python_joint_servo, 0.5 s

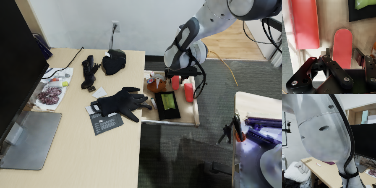R joints -42 55 -3 -107 9 162 25, 407 -431 -71, 0 0 -100, 97 23 0, 56. Camera 371 316 723, 19 -59 -78, -95 -31 0
arm.servo_j([-0.741, 0.960, -0.050, -1.859, 0.158, 2.830, 0.441])
arm.gripper.move(0.056)

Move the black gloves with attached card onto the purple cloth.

arm.servo_j([-0.724, 0.782, -0.071, -1.964, 0.153, 2.756, 0.444])
